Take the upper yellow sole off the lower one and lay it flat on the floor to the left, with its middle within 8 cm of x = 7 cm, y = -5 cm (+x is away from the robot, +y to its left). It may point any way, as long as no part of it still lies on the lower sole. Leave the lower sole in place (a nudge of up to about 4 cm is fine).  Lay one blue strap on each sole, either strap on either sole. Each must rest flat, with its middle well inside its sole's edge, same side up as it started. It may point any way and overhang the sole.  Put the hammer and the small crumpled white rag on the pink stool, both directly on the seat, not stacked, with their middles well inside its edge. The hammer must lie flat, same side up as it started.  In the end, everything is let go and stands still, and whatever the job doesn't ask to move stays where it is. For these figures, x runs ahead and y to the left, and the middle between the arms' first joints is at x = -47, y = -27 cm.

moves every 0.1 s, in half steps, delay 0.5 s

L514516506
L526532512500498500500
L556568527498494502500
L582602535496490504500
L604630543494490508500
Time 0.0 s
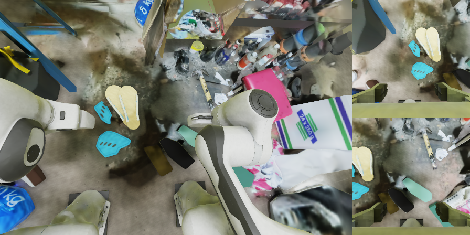C572 R564638276500600501600500502078e568553160 L439637270502600499600498506078e442553155

L612646549492488510500
L615652553490488512500
L613652555490486512500
L613650559490488512500
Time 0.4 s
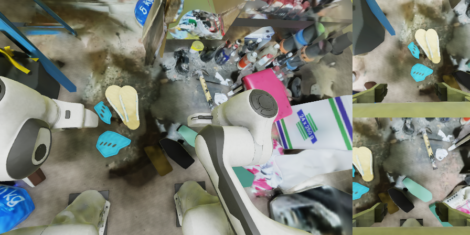C572 R564638276500600501600500502078e568553160 L442641272501600502600499507078e442552158

L613648565490488512500
L613648569490488510500
L613648569490486510500
L601636563492486506500
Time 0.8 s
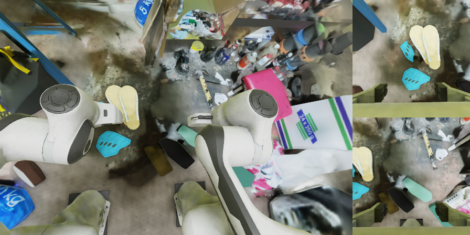C572 R564638276500600501600500502078e568553160 L457659278495600501599505512078e445547177

L591622555492488502500
L560586541494492500500
L532554528496494500500
L512528518
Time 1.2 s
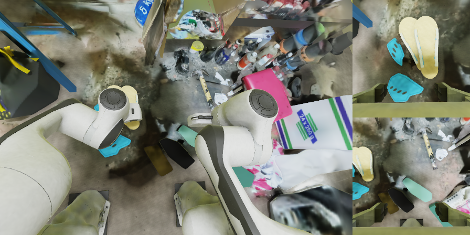C572 R564638276500600501600500502078e568553160 L475680286487599498598513517078e449549207

L502514512
L500508508
L500508504
L502510502
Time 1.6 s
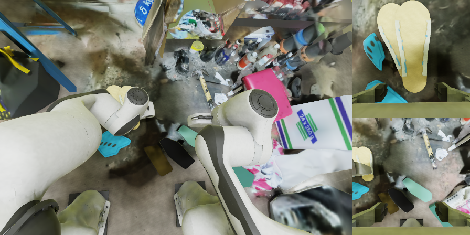C572 R564638276500600501600500502078e568553160 L485693291486599494597514520078e451556225

L502510502
L502508500
L502504502
hold
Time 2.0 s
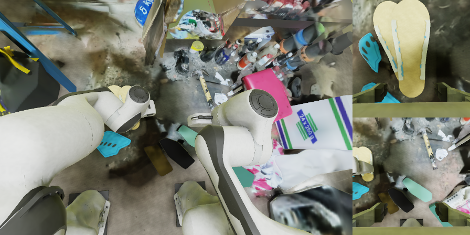C572 R564638276500600501600500502078e568553160 L486694293487599494597514522078e451558228

hold
hold
hold
hold
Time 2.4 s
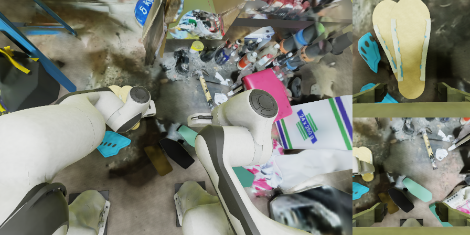C572 R564638276500600501600500502078e568553160 L486695293486599494596515522078e452558229

L496516498
L494532498502500498500
L492548496
L494558494
L494556492
L496548492
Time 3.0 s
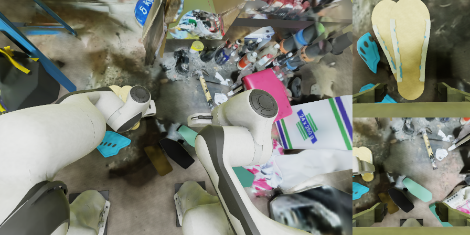C572 R564638276500600501600500502078e568553160 L486696293486599494596515522078e452559230

L500536496
L500526500
L502518502
L502514504
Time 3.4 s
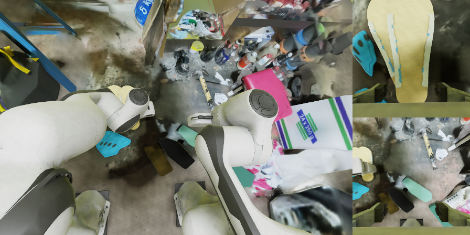C572 R564638276500600501600500502078e568553160 L485701293486599495597515522078e452561233

L502510502
L502506502
L502504502
L502502502
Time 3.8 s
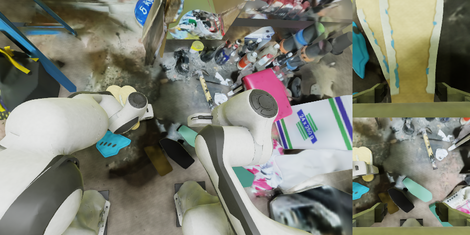C572 R564638276500600501600500502078e568553160 L484707292487599494597514522078e453564237

L504502502
hold
hold
hold
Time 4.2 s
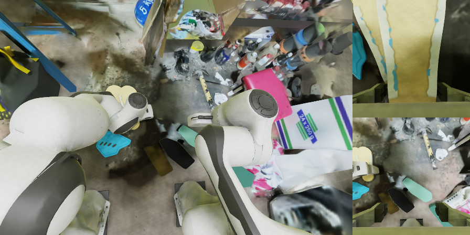C572 R564638276500600501600500502078e568553160 L484708292486599494597514522078e453565238

hold
hold
hold
L500500500500500500460
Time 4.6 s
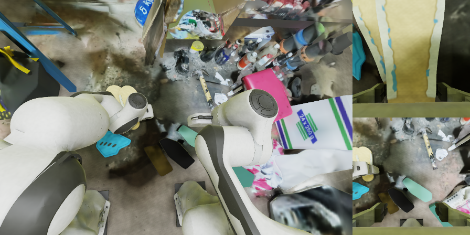C572 R564638276500600501600500502078e568553160 L484708292487599495597514522078e453565238

L500500500500500500460
L500500500500500500460
L500498500500500500460
L500498500500500500460
L500492500
L500486502
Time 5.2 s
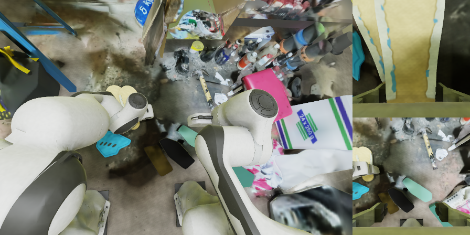C572 R564638276500600501600500502078e568553160 L484709292487599495597514522067e454565239

L504466502
L506448504
L498424514500482500490
L488406524498466500490
L468408542498442500490
L453418554498424498490
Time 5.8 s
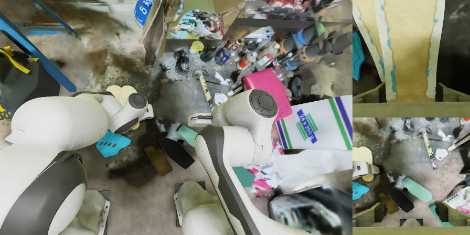C572 R564638276500600501600500502078e568553160 L485708293487599495597514522067e453564238

L443440559498412498490
L441458561498406498490
L441474563498404498490
L445482563498402496490
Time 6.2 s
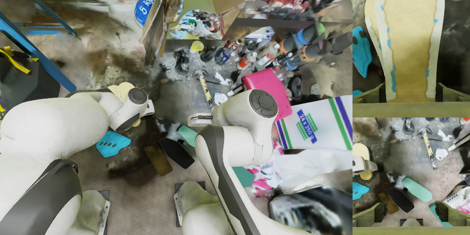C572 R564638276500600501600500502078e568553160 L485702296488599495594513532067e453562235

L449490566498402496490
L449496568498402494490
L451500570502402494490
L451502572504402496490
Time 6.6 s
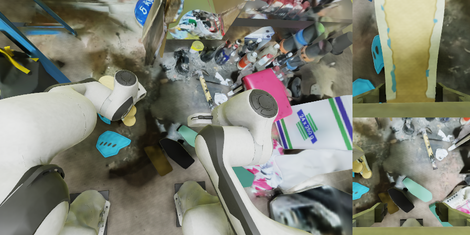C572 R564638276500600501600500502078e568553160 L477693306492599493571511570067e450560233

L449504576506404496490
L447506579508406498490
L447510583506406498490
L447514585506406498490
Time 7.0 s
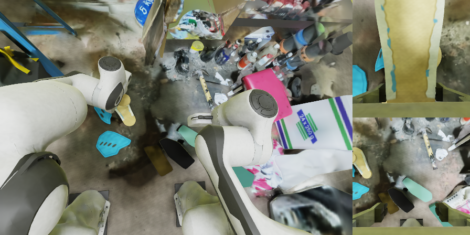C572 R564638276500600501600500502078e568553160 L466692318498600493522507597066e448562236

L447520587504406498490
L447526589502408498490
L449536586502412498490
L453544582500418498490
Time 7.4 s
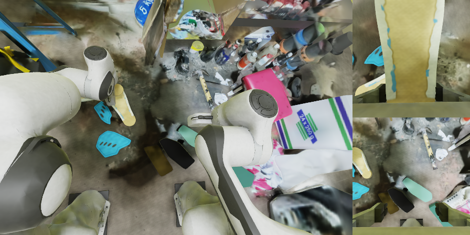C572 R564638276500600501600500502078e568553160 L456692329500600497473503596066e447566241

L465552566498434498490
L475556554496448498490
L490554538496466496490
L498550526496478496490
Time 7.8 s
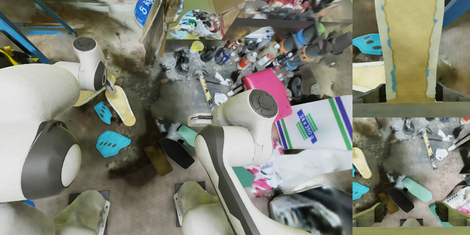C572 R564638276500600501600500502078e568553160 L447695340499600500436499577066e447572247

L504538516496488494490
L506528512498492494490
L506518510498494494490
L504512508500496496490
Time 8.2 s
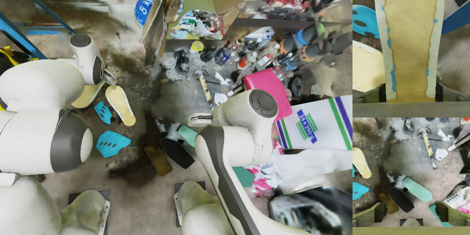C572 R564638276500600501600500502078e568553160 L440703348498600501415497552066e448581254

L504504508
L504498508
L504496508500496494490
L504494508500496494490
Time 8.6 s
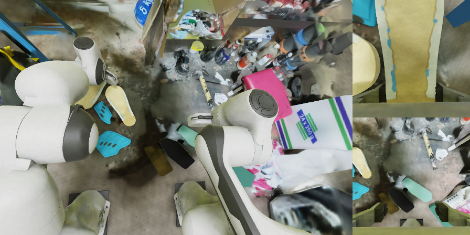C572 R564638276500600501600500502078e568553160 L440710350498600500412498547066e449587258

L504494506500496494490
L504496504
L504496502
hold
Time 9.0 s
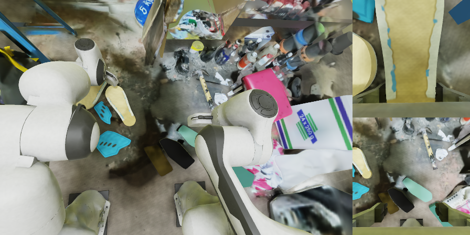C572 R564638276500600501600500502078e568553160 L440712350498600500412498547066e449588259

hold
hold
hold
hold
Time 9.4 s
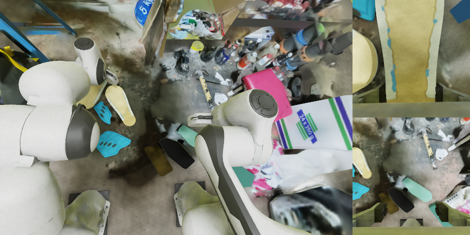C572 R564638276500600501600500502078e568553160 L440711351499600500411499545066e449588259

hold
hold
hold
L498500500500500500514
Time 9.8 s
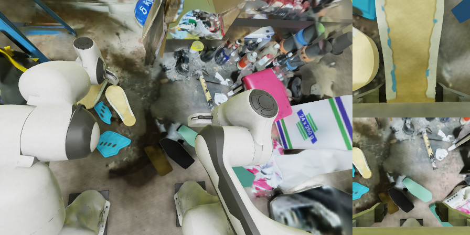C572 R564638276500600501600500502078e568553160 L441711351500600500410500545066e449588259

L498500502500500500512
L498500500500500500512
hold
hold
